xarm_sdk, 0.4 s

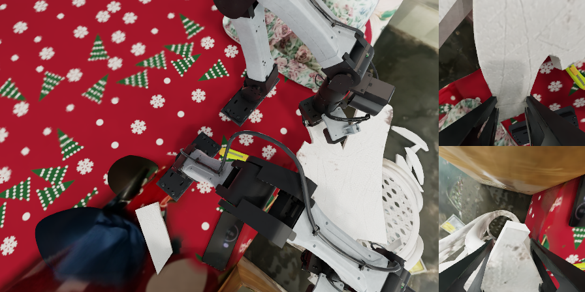R 420 -134 453, 3 -16 -99, -96 -26 1, 59. L 196 170 465, 11 -5 -99, -41 -91 0, 40. Camera 142 -181 1110, -15 18 -97, 77 64 0
right.set_servo_cartesian([420.3, -134.4, 453.1, 179.4, -9.3, -74.5])
right.set_gripper_position(512)
left.set_servo_cartesian([195.9, 169.8, 465.3, 179.9, -7.3, -24.4])
left.set_gripper_position(345)

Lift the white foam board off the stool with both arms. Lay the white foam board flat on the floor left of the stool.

right.set_servo_cartesian([419.8, -135.8, 454.9, 179.6, -9.3, -74.3])
right.set_gripper_position(154)
left.set_servo_cartesian([197.5, 169.7, 464.2, 179.8, -7.4, -24.5])
left.set_gripper_position(0)
